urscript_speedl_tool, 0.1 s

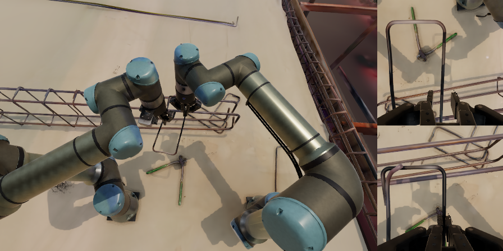R -9 673 454, -1 100 1, 98 1 -18, 6. L -110 646 399, 3 99 13, -97 -1 26, 30. Camera 1030, 0 86 50, 100 -1 0

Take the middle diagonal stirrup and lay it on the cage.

speedl(in_tool([0.011, 0.005, -0.075, 0.04, -0.06, 0.01]), a=5) # right
rq_move(255) # right
speedl(in_tool([0.000, 0.000, 0.000, 0.00, 0.00, 0.00]), a=5) # left
rq_move(169) # left
